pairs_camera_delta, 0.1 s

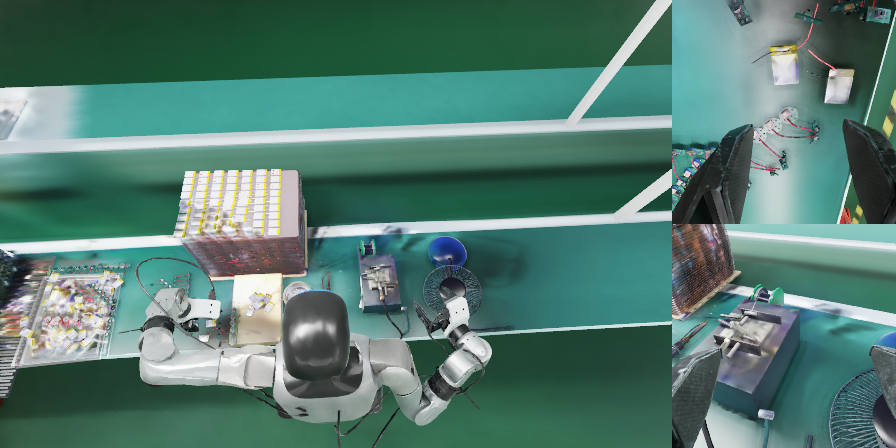R 244 189 922, -43 -61 66, 90 -35 27, 82. L -393 272 1005, 3 51 86, 6 86 -51, 47. Camera 1073, 0 -50 -86

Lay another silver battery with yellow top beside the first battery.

R: position x=+0 y=+0 z=+0 | L: position x=-2 y=-8 z=-9 rotation rx=+0.7 ry=+0.4 rz=-0.3 grip=+6
